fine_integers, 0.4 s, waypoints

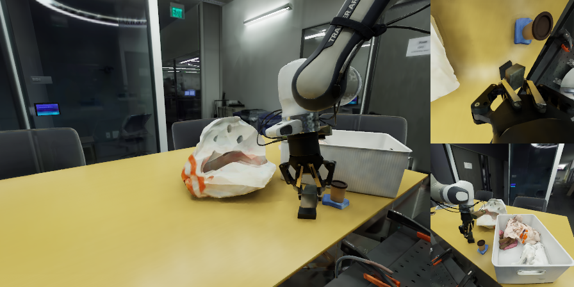R 333 108 64, -24 -4 -97, -86 -46 23, 40. Camera 2 560 341, 86 -45 -25, -46 -89 -1
33252,10842,6442,25369,-15402,-2792,3972

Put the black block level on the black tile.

33419,11153,4754,25556,-15638,-2664,81
